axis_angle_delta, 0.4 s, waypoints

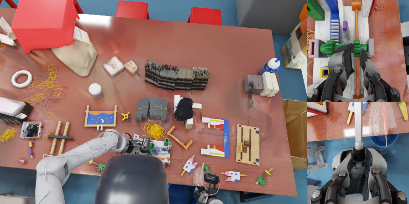R 206 -282 116, 50 27 -82, -10 -92 -37, 20. L 377 -2 66, -7 -75 -66, -100 7 2, 10. Camera 58 -50 1396, 44 2 -90, 8 -100 1

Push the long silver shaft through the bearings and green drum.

right position: -1.3 16.3 -2.1; rotation: 0.85 0.20 0.49 16.8; gripper: 0.0
left gripper: 0.0
